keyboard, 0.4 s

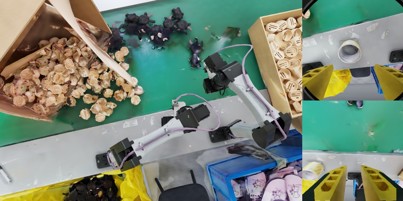R 281 952 217, 1 100 -1, 96 -1 28, 30. L 115 957 41, -4 100 -2, 100 4 3, 94. Camera 1094, 0 99 16, 100 0 0

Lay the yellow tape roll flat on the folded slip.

L> x1
